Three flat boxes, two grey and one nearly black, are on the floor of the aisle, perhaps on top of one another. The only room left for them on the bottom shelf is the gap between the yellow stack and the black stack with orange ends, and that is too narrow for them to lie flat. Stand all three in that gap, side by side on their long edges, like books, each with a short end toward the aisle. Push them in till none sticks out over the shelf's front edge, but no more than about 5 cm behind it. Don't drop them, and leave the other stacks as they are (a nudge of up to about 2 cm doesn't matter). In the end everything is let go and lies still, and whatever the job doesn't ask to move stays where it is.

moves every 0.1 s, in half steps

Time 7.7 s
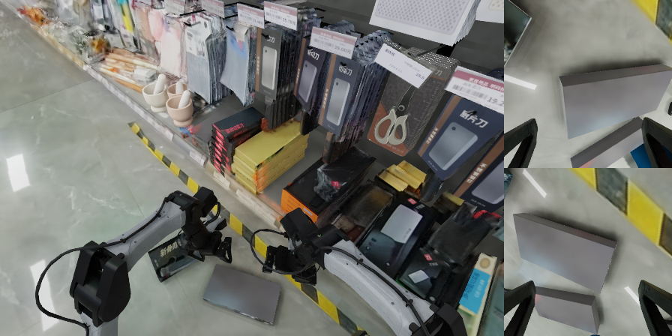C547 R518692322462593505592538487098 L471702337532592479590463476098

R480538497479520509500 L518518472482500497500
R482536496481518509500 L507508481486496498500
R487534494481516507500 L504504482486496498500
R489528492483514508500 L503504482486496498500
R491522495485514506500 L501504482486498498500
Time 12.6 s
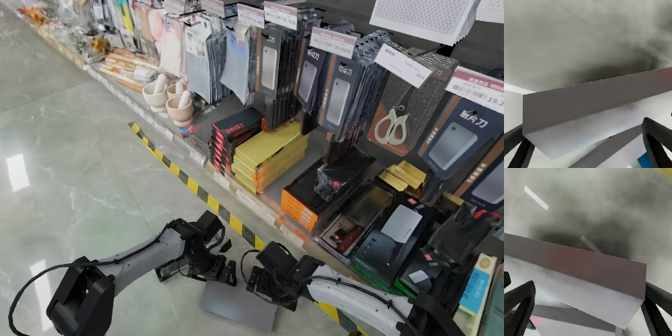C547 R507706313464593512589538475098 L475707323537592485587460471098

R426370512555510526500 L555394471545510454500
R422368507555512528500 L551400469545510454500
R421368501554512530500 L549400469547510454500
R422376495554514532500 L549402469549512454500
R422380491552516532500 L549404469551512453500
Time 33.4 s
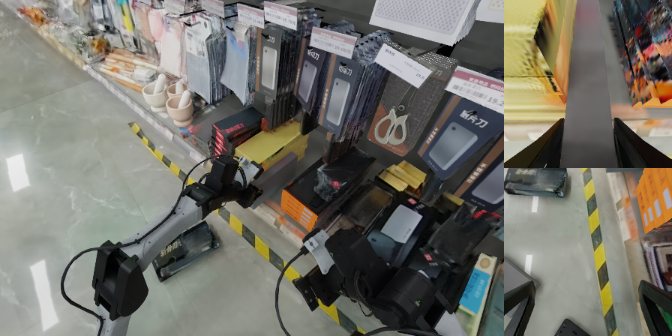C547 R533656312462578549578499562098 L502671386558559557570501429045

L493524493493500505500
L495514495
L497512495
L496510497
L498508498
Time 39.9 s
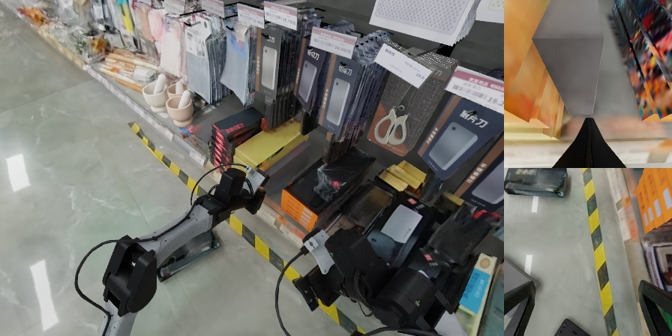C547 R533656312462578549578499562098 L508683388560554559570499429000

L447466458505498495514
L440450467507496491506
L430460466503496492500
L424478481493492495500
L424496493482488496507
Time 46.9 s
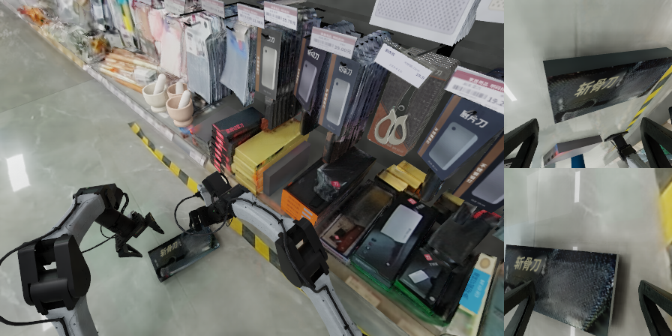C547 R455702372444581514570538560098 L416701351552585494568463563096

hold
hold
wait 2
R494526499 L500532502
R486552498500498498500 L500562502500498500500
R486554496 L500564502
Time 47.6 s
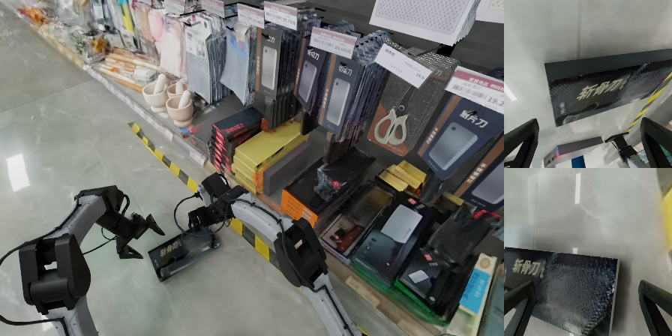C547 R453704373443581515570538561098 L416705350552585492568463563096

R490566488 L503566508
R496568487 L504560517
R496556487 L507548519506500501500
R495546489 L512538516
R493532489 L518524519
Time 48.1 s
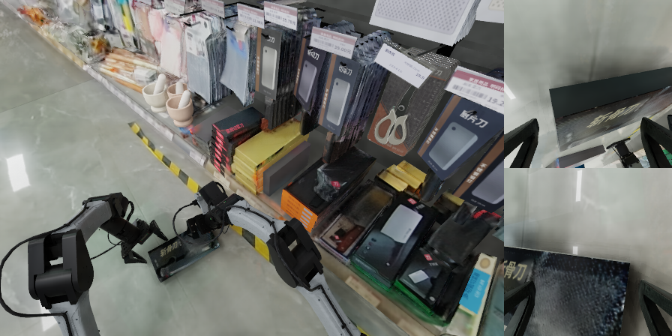C547 R450712371443581513569539561098 L416713352552585492568464564096

R494522487 L518514517
R494520483499502496500 L524510516
R493520481 L528508518
R491520479496498497500 L527504520506502497500
R488518470496496499500 L525500524511502495500
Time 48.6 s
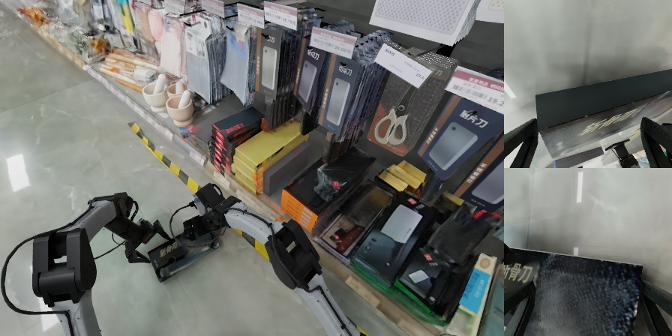C547 R448712370442580514568539562098 L418715352552585492568465565096

R477514460494492503500 L526494532515502492500
R471512449491488505500 L529490536518502490500
R462506438489484509500 L537486542520502487500
R452502429486480512500 L542482548525502483500
R450502424486478512500 L543480551525502481500
R446500422486476514500 L547478551525504481500
R449494420490476517500 L548470547529504484500
R451486418494476517500 L548464545532504486500
R453474415499476522500 L551450541538504489500
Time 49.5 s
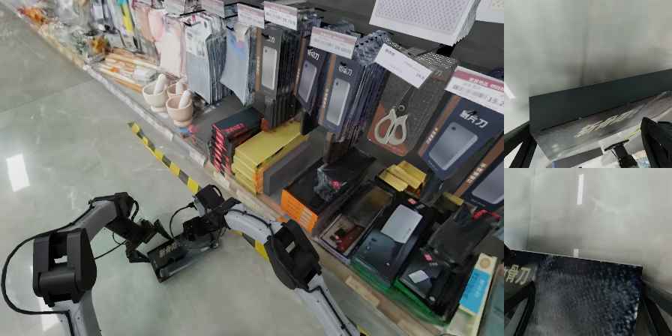C547 R447713370441579515568539563098 L418715353552585493567464565096

R459456407503476525500 L555434538545504494500
R465440402508476527500 L560418531553506499500
R470424399514476530500 L563402529558506502500
R472410399520476533500 L562392531564506503500
R469392403525476538500 L562390531566506503500
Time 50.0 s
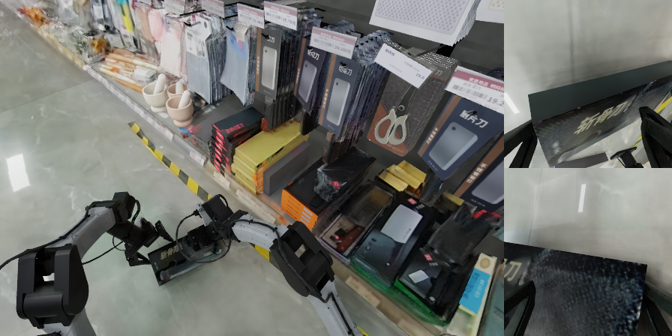C547 R452713363437575520565537566098 L422707348544590502571463560097

R466378408531476541500 L563396527566506503500
R456380425527476540500 L554418536557506498500
R455370429530476543500 L554420536557506498500
R450378442525476540500 L548436547549504495500
R461374430530476543500 L558430534555506498500
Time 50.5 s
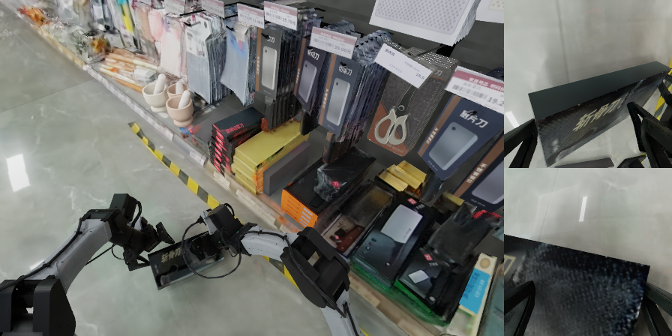C547 R455710357433569526563535569098 L426699343537592513575462554097

R455378435527476538500 L553434542551506493500
R464374424531476541500 L558424530557506496500
R457378435527476538500 L550428543553506493500
R466378427533474541500 L560424535557506496500
R473378421536474543500 L565418529563506497500
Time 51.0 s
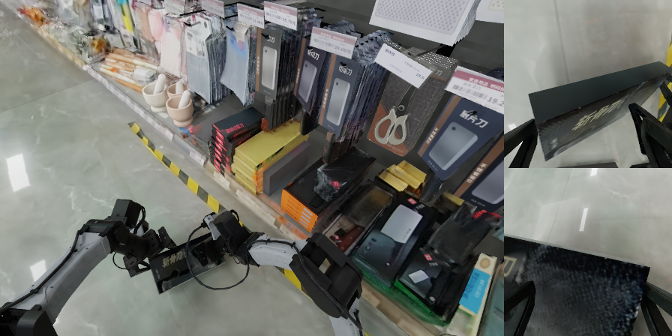C547 R458706352429563532561533572098 L429695338530593521578463550097

R480382412544474549500 L572418520569506500500
R480384412547474551500 L574416521573504500500
R470390429542474544500 L559422543567502495500
R469398435544474545500 L555428552570500494500
R470406437544474545500 L555434554570500494500
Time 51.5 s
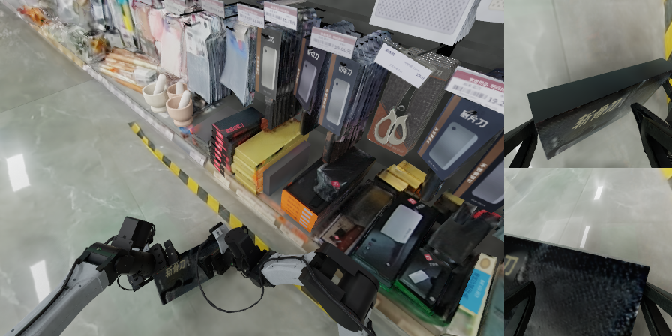C547 R462704346423551539557529577098 L434693329521592532583465544097

R470408439541474542500 L557432556568502491500
R470416441537476538500 L556430562566502487500
R469424445533476535500 L555430570565502485500
R469430445532476533500 L555432568561504482500
R469438447526476528500 L557430569558504478500
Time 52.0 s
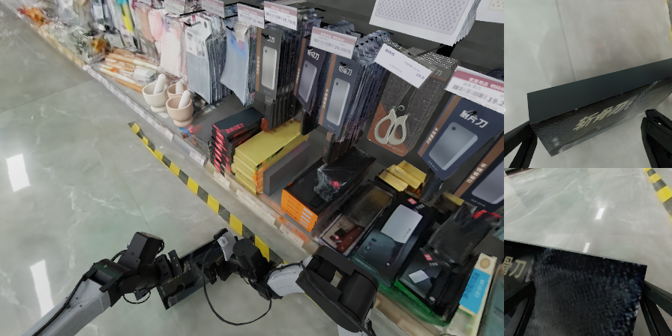C547 R463702343418537544554524581098 L436696326513591540586470541097

R469448445521476523500 L559426571556504474500
R472456443517476521500 L559426569554506473500
R474460440516476518500 L563424566554506473500
R476464438514476516500 L566422562553508471500
R476464440512476516500 L566420564553508471500
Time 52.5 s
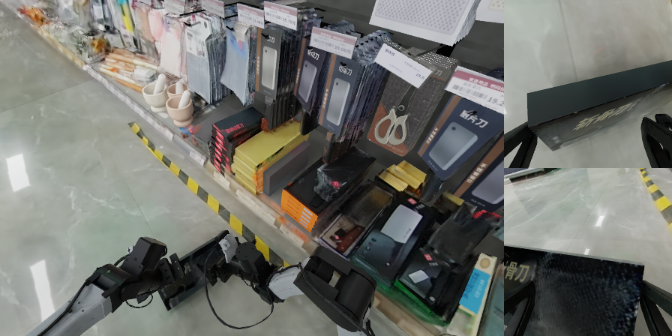C547 R464701342417531546553522582098 L436699325510590542586471541097

R476466442510476514500 L563416567553508469500
R474466444510476514500 L563416571553508469500
R474466444508476513500 L563416571553508469500
R474466444508476513500 L563414571553508471500
R474468444509476511500 L563414571553508471500
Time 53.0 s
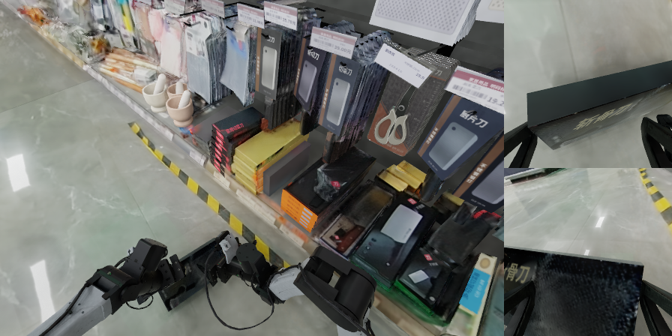C547 R464701342417530546553522582098 L436699324510590542586471541097

R474468444509476511500 L563414571553508471500
R474468444509476511500 L561414571551508469500
R474468444509476511500 L561414571551508469500
R475456448510476514500 L559406569556508474500
R474446452510478514500 L559398567560508478500
R474436456512478514500 L556394564571508486500
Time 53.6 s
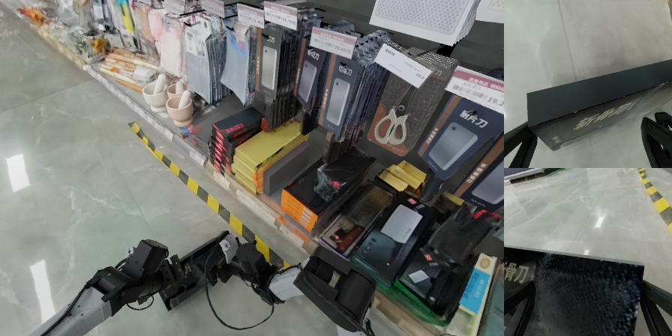C547 R464701342417530547554521582098 L437698324509589545587471540097

R474426458514478514500 L552394562576506493500
R471422460516478516500 L548400561581504497500
R469418463518478517500 L544404563585502500500
R466420467520478519500 L539414564587500500500
R464420469521480521500 L539416564587500498500
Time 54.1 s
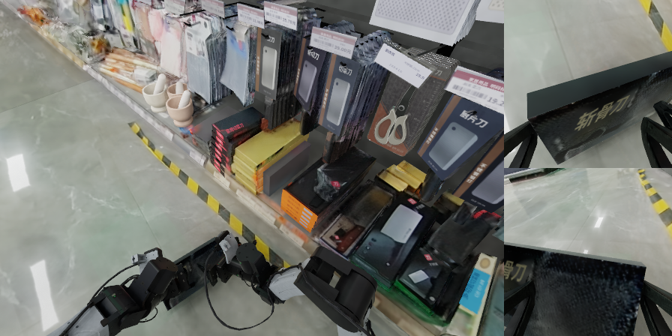C547 R464700342417530547553520582098 L437698323499578562594479529097

R464422471521480523500 L537416564587500498500
R461422472523480523500 L538414562587502496500
R463426473521480523500 L542406558576502489500
R461428474523480523500 L543406555575504486500
R461428474523478523500 L543408551572506488500
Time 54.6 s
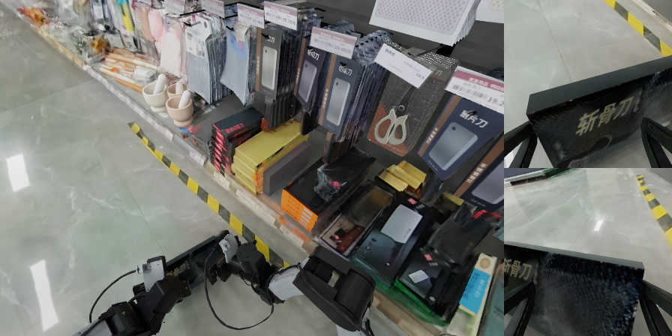C547 R463699343417528548553518582098 L435700325489561579597489522097

R459432474523478523500 L546414545570508488500
R461432472521478523500 L549414541565508485500
R462432470519478523500 L551412540555508480500
R464432467517478521500 L554412536546508474500
R465434465518478519500 L554414532541508469500
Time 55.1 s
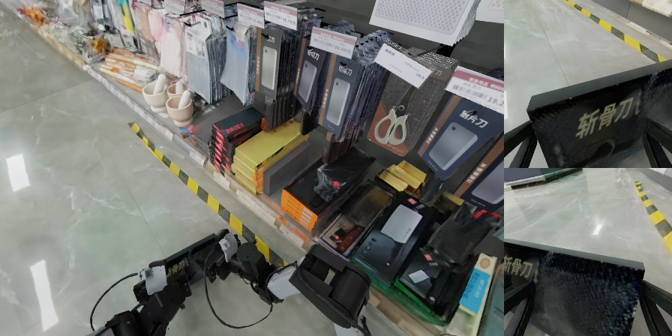C547 R463699345416525549554517583098 L434699327485547587598495520097

R465436463518476519500 L555420528535510469500
R465436463516476518500 L553426524532512470500
R463436460516476518500 L553430522530512470500
R463436460516476518500 L553430522530512470500
R463438460516476518500 L553432522529512470500
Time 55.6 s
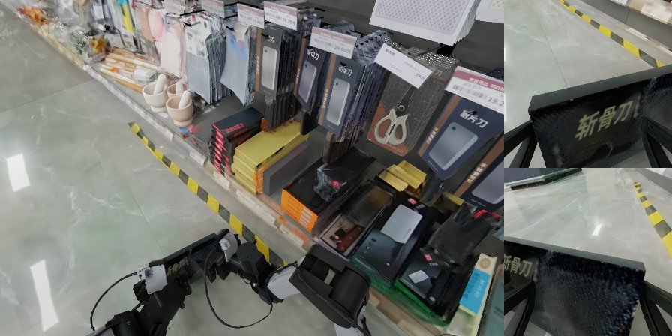C547 R463698345417524550554517582098 L434697328484544588598494521097

R463438460516476518500 L553432522529512470500
R463438460516476518500 L553432522529512470500
R465432461520476519500 L552428521529512470500
R465426463521476521500 L552426521528512472500
R467418463525478524500 L550422521528510472500
R467412465527478526500 L550416521528510472500
R469408465529478526500 L548412519528510472500
R471406466531480527500 L548410519528510472500
R473408466529480526500 L548406521528510472500
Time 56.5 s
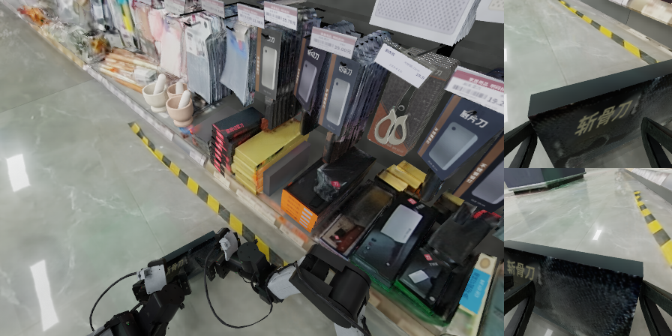C547 R462695345416520550553515583098 L434697328483544588598495521097

R474412466529482524500 L548408521528510472500
R474418466525482522500 L548412521528510474500
R475424464523480521500 L548414521528510474500
R475428464522480519500 L548416521526510473500
R475428464520480519500 L550416521526510471500
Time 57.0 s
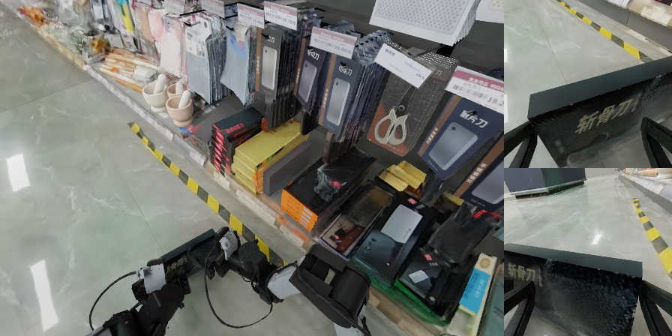C547 R462693346415516551553513584098 L434696328483544588598495521097

R475430464520480519500 L548416521528510472500
R475430464520480519500 L550418521528510472500
R475430462520480519500 L548418521528510472500
R477434464518482519500 L548422521526510471500
R477438462516482516500 L548426521524510471500
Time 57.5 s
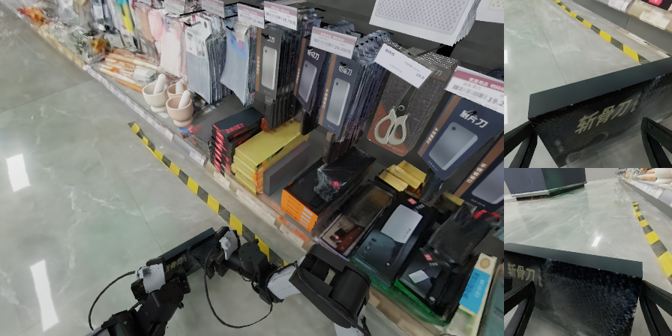C547 R462692346415514551553512584098 L434694328483543589598495521097

R477440462516482516500 L548430521524510471500
R477442462516480516500 L548432519524510473500
R477442462514480516500 L548432519524510473500
R477442462514480516500 L548432519524510473500
R477442462514480516500 L548432519524510471500
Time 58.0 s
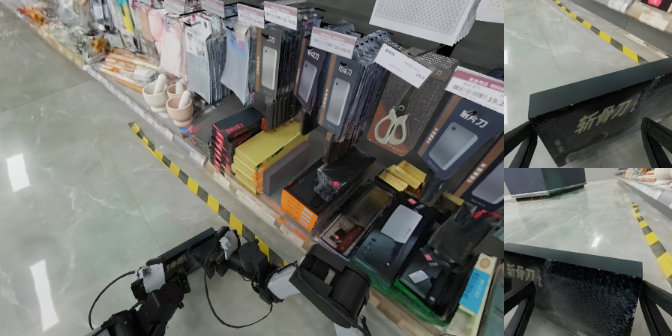C547 R462692346415514551553512584098 L434694328483542589598495521097

R475442462514480516500 L548432519524510471500
R477450462514480516500 L548438521524510471500
R477458462514480516500 L548444521524510471500
R477466462514480516500 L548450521524510471500
R477476460514480514500 L548458521524510471500
R478480458512480514500 L550462519524510471500
R480482455512480512500 L548468517522512473500
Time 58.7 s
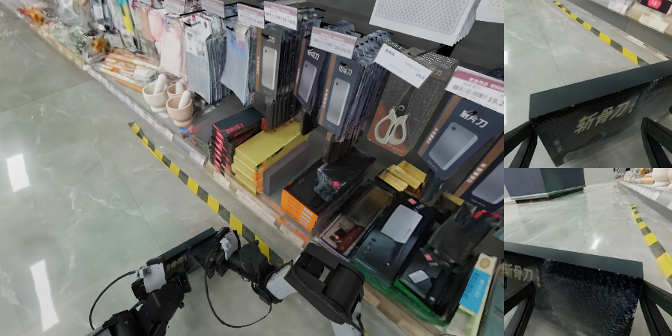C547 R462693347416512552553512584098 L434694329483542589597494521097

R483478449512478512500 L551470511522512473500
R485476445512478512500 L551468507522512473500
R490472440510478512500 L554466502520510473500
R491470436510478512500 L555464500518508470500
R491466432510478512500 L553464497518506470500
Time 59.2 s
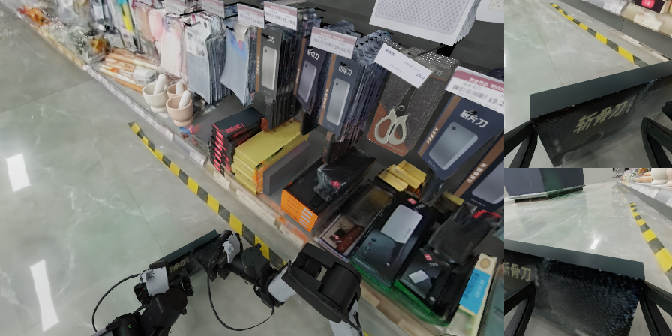C547 R464696345416512553554512583098 L437694327485540590598494519097

R489460432512478512500 L549466497516506470500
R487454434512478514500 L544464500516504472500
R487454432512478514500 L542464500516502472500
R487452432510478512500 L542464500514502472500
R487452436510478512500 L542462504514502472500
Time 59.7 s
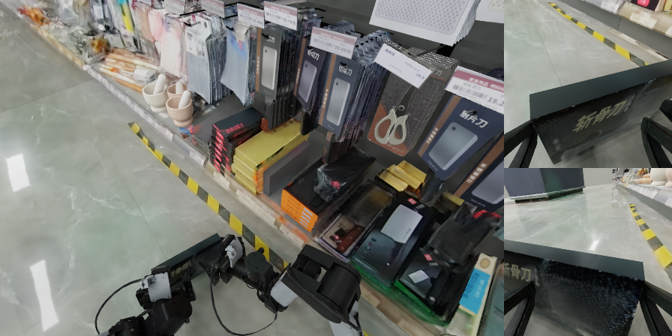C547 R466697343416511553554511583098 L439695324486540591598493518097

R487452438509478511500 L542460506514502472500
R487452438509478511500 L542458506516502472500
R486452439509478511500 L541458508516502472500
R484452443509478511500 L541458512516502472500
R483452445509478511500 L538458514516502472500
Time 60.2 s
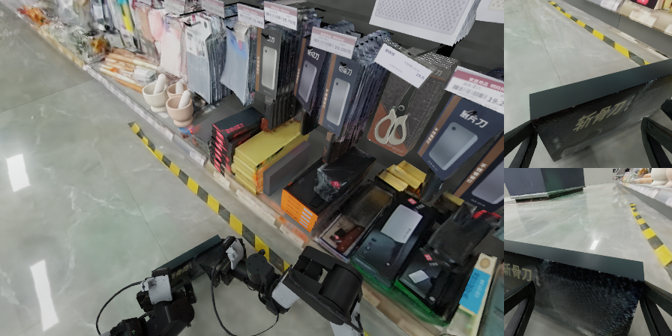C547 R466697342416512553554511584098 L439696323486540590598493519097

R482452445509478511500 L538458514516502472500
R483452447509478511500 L538456514516504472500
R483452447509478511500 L538456514516504472500
R483452447509478511500 L538456514516504472500
R483452445509478511500 L538456514516502472500
R483452445509478511500 L538456514516502472500
R483452447509478511500 L538456514516504472500
R483462445509478511500 L541462512516502474500
R486470443509478511500 L541468508516502474500
R492478440509480511500 L542474504516502474500
R494486441509482511500 L542478500514500474500
R496490445509484511500 L537478497514498476500
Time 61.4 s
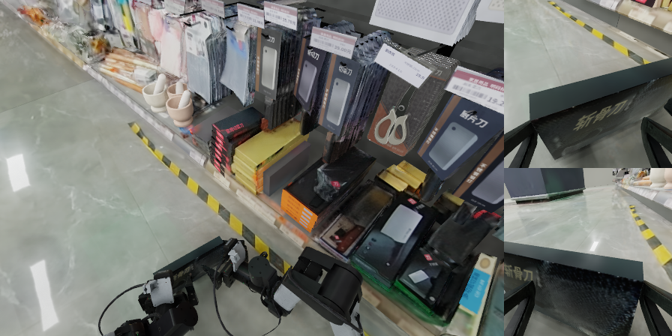C547 R468697340416509553554510584098 L440697322485539591598494519097

R497492449507486509500 L533478497513498478500
R502494460505490507500 L524476499513496480500
R504496468503494505500 L518478501512496484500
R513494482502498502500 L508478499508494483500
R521494493500502500500 L498478498506494485500
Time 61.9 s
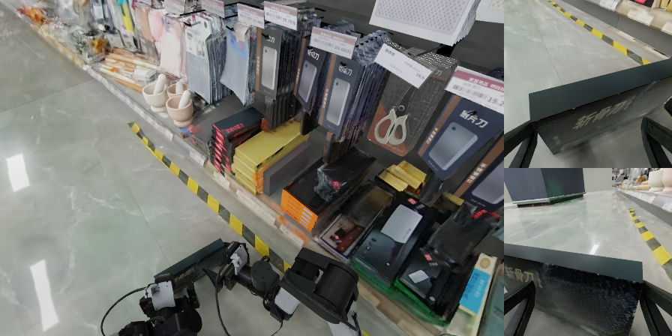C547 R469697339416507553554510584098 L441697320485539591598492519097

R536478499493502495500 L486466486497494481500
R552462503487502492500 L475452476489494476500
R562426503478502485500 L465424475482494473500
R566406503471506480500 L459412476471494478500
R564444505466510471500 L458452482468500496500
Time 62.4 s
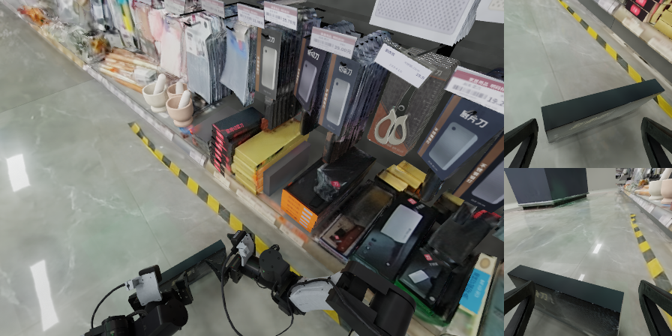C547 R474678338414508551551512585098 L440682318494549587595475521097

R557490512465514463500 L458498486468504512500
R568532518458520452500 L460544484464514527500
R584536518457524445500 L465548489461522531500
R600506508465526449500 L473534492466526527495
R609484497472526452500 L481524493470530524495
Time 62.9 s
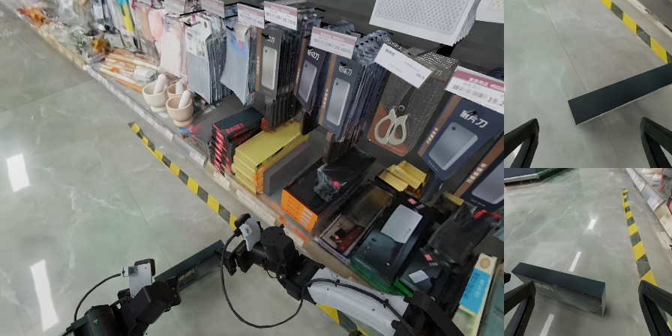C547 R482670339421533552558515580098 L434688316493568573598492518094

R602498490476524456500 L491512495477528519500
R609512485478524456500 L492508497480530513500
R614516480478524456500 L490506497482530512500
R616506476482524459500 L490506499482530512500
R618490468485522462500 L492502497485532508495
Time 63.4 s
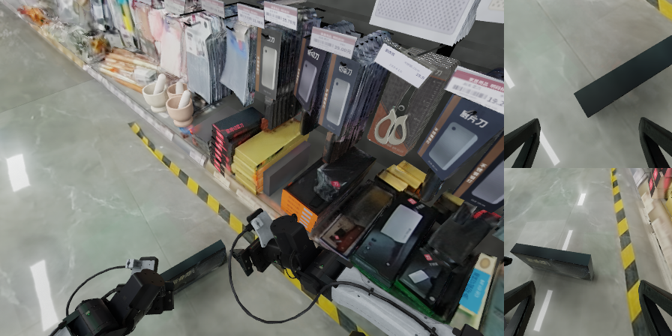C547 R495665335432552551566513574098 L431691314498579561600501503092

R618490462487520464500 L494498497485534506495
R621494458487520464500 L494498497487534506500
R622500455487520464500 L499496496488536502500
R620502448487520464500 L501496496490538501500
R619504446487518466500 L501496496490538499500
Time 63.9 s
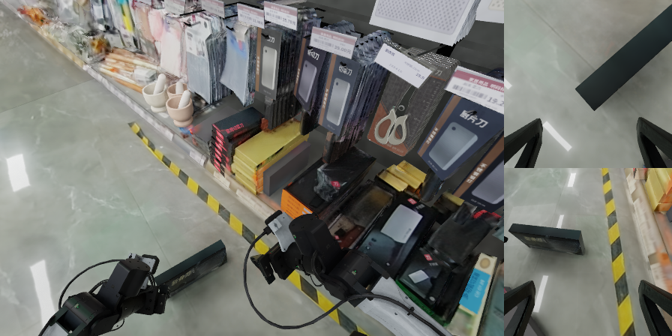C547 R509659326441564550570510570098 L429692313506586550599502485089

R619506444489518466500 L503496496492540497495
R619506442489518466500 L505494497495542495495
R613508441488516468500 L504494499497542495500
R607508446490516470500 L508494499499542492500
R596512453492514473500 L510494501501542490500
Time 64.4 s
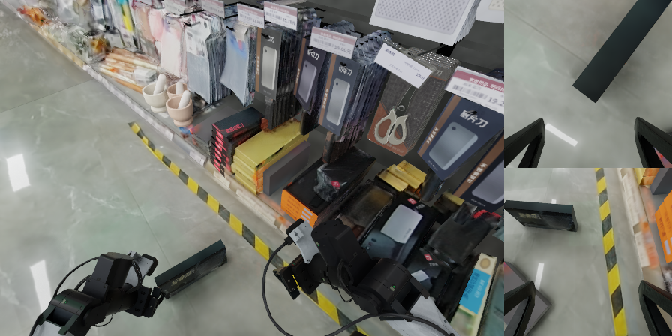C547 R522656317449572548574507567098 L428691312517589543595497468084

R584514459494514473500 L510494503503538490500
R573514470495514477500 L512492504505532493500
R561514480497512479500 L513492506510538489495
R550514489500512484500 L511490508514544484495
R543510494502510486500 L508490513519546480494
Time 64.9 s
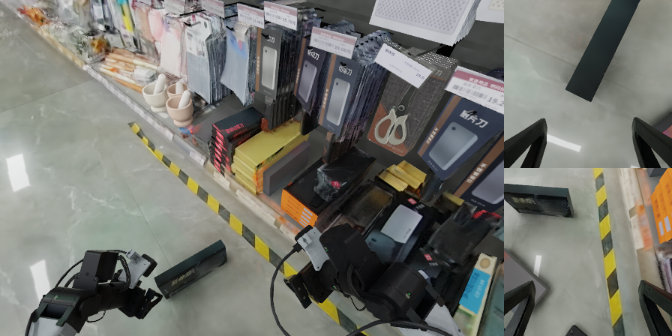C547 R528656313455577545575505566098 L428691312533586539586491449079

R541508496502510486500 L514490512525552477500
R539508495504510488500 L518490513532552476500
R539508495504510488500 L518492515538550477500
R533506497503510490500 L518496517542546478500
R522508499501506492500 L516496518547544478500
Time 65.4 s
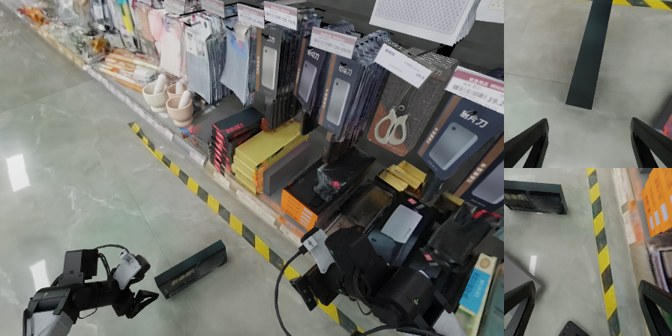C547 R532656312459577548577501564098 L428689314553575541570489429077

R512508502499504494500 L514496516539534483500
R506506501 L514494516538528485494
R500504502 L512494516536526485494
R498502502 L508498513528520488500
R496502501 L507500509519514493500
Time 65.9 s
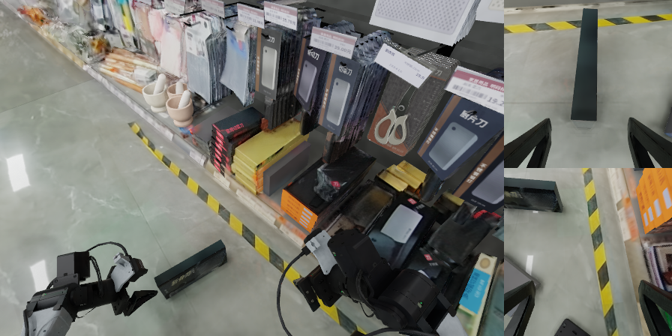C547 R534656312461578549578500563098 L429687317564563544559497419072

R496502501 L507502505515510496500
R496502501 L506504503511506495500
R496502499 L504506503508504497500
R496502501 L504508501506502497500
L502506500
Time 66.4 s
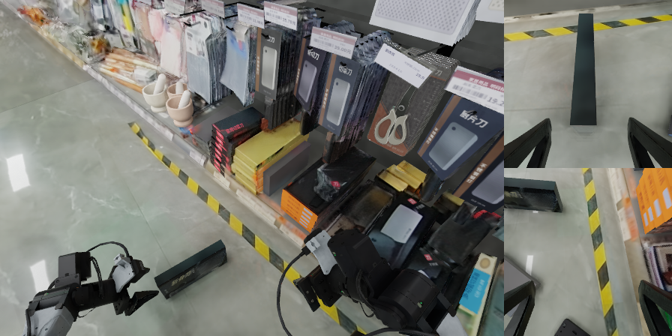C547 R534656312461578549578500563098 L430688317566560544556499417072

hold
L500496502
hold
hold
hold
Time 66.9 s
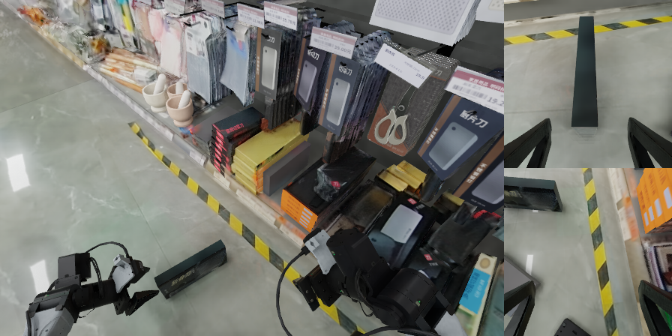C547 R533657312461578549578500563098 L430688317566559546556501417072

hold
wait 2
L503528505498502500500
L509550509
L509548511
L511542520498502500495
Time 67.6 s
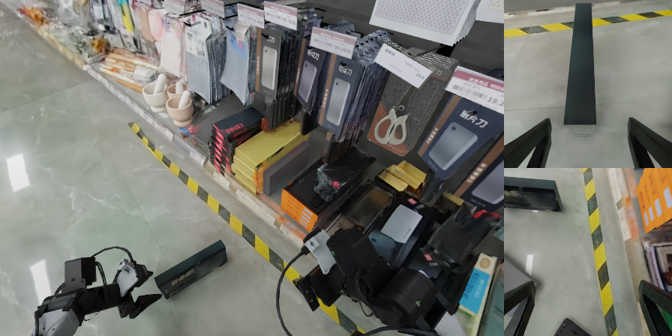C547 R533657312461578549578500563098 L431694317567559545556500417072

L513532524500500500495
L515534524
L509528519
L505524521
L505520521495496503500
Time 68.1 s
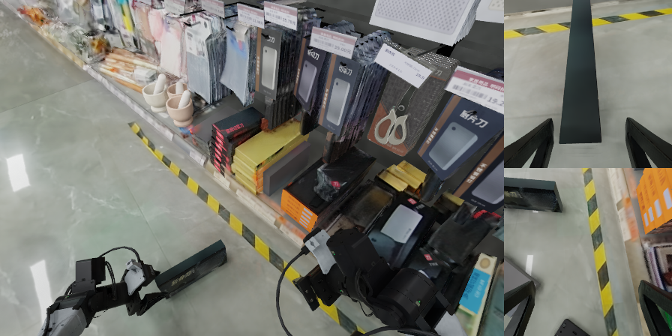C547 R533656312461578549578500563098 L434698319569557544554501416068

L508522517495496503500
L508524517495496503500
L506524515495494503500
L502520514494494503500
L502516514495494503494
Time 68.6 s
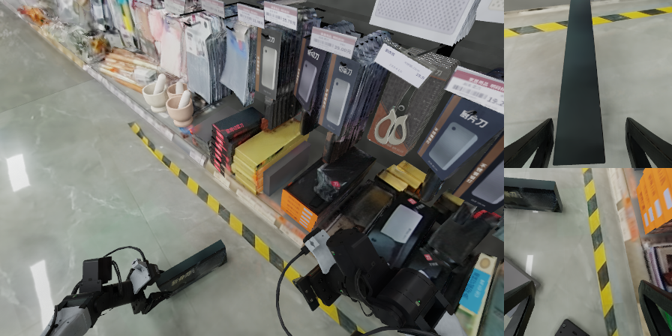C547 R533656312461578549578500563098 L436701321569557544553500415066

L500516514495494503494
L501516510495494503494
L499514508493494505500
L499512508493496505500
L497512508495496503500
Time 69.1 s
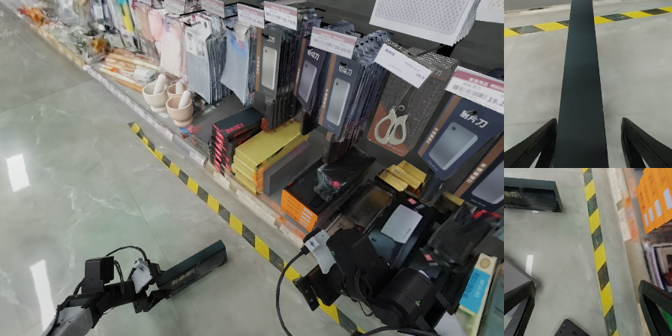C547 R533656312461578549578500563098 L436702321569558544554500416060

L497510508495496503500
L497506508497496504500
L497504504497498504495
L497502504498498502495
L500500502
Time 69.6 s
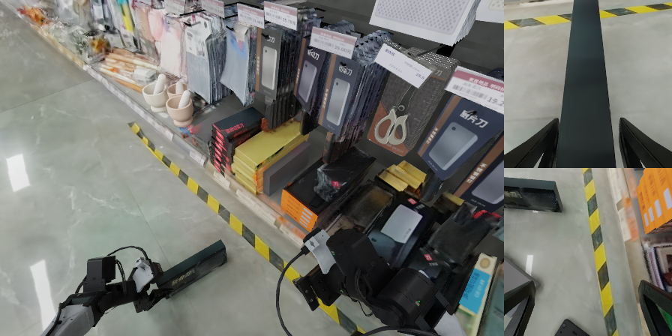C547 R533657312461578549578500563098 L436703322567560544555499417056

L500496502
L502494502
L500494502
L500494502502500500460
L500494502502500500460
